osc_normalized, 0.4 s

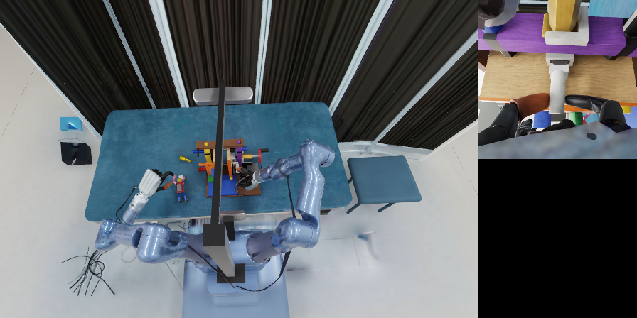R 384 -37 152, 65 76 1, 3 -2 -100, 15, tips 4 103 105, -8 118 132, -13 79 74, -29 85 66, -47 88 59. L 320 265 213, 30 -76 -58, 52 -38 77, 35, tips -1 100 116, 14 133 135, 23 76 91, 36 82 75, 55 87 71. Camera -157 -29 1265, 47 -2 -88, -5 -100 -1

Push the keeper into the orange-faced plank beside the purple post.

[-0.010, -0.016, -0.014, 0.000, 0.000, 0.000, 1.00, 0.000, 0.000, 0.000, 0.000, 0.000, 0.000, 0.000, 0.000, 0.000, 0.000, 0.000, 0.000, 0.000, 0.000, 0.000, 0.000, 0.000, 0.000, 0.000, 0.000, 0.000, 0.20, 0.000, 0.000, 0.000, 0.000, 0.000, 0.000, 0.000, 0.000, 0.000, 0.000, 0.000, 0.000, 0.000, 0.000, 0.000]
